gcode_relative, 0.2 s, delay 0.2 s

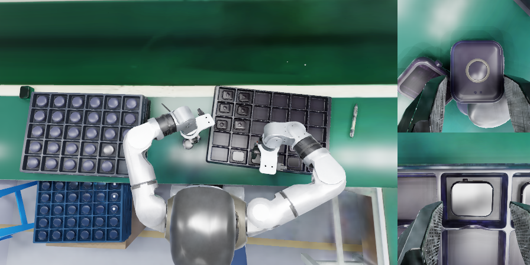R 154 -195 75, -40 1 -92, 10 99 -3, 47. L 235 54 31, -12 -5 -99, -85 -51 13, 39. Camera 141 -2 838, 13 5 -99, 2 -100 -4

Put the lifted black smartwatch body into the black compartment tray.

T1 G91 G1 X10.1 Y17.4 Z10.3 A7.5 B1.4 C-6.3 S62.3
T2 G91 G1 X-0.5 Y0.0 Z15.4 A-1.3 B0.3 C0.3 S30.7
